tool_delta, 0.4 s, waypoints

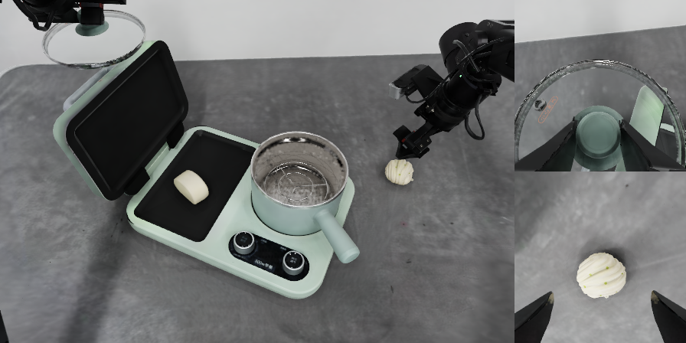R 289 534 491, -16 97 17, 74 1 67, 74. L -253 314 545, 4 75 66, 100 0 -7, 30. Camera 629, 0 78 63, 100 0 0

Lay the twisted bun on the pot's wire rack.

R496506505501501499501 L500500500500500500488
